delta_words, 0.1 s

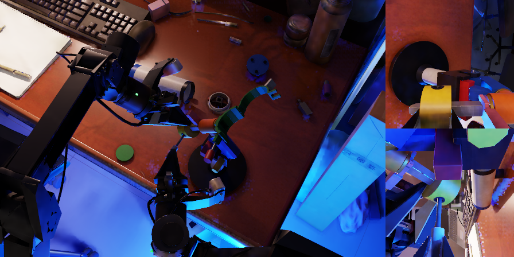R -61 743 345, 2 -1 100, -2 100 1, 10. L -43 728 414, 73 68 -8, 62 -71 -34, 24. Camera 879, -3 88 48, 100 3 0

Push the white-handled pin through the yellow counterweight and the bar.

R right 2 away 4 tipaway 0 close 10 L right 0 tipaway 0 close 24
